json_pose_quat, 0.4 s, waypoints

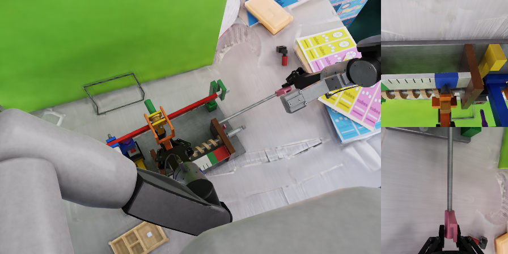R 420 -320 83, 36 30 -88, 90 13 42, 16. L 362 38 124, 72 11 -68, -15 99 0, 16. Camera 117 64 928, 32 -11 -94, -32 -95 0
{"right": {"position": [0.420, -0.320, 0.083], "rotation": [0.048, 0.613, 0.752, 0.238], "gripper": 0.016}, "left": {"position": [0.362, 0.038, 0.124], "rotation": [0.398, -0.069, 0.914, 0.030], "gripper": 0.016}}

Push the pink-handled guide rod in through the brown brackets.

{"right": {"position": [0.417, -0.309, 0.082], "gripper": 0.000}, "left": {"gripper": 0.000}}
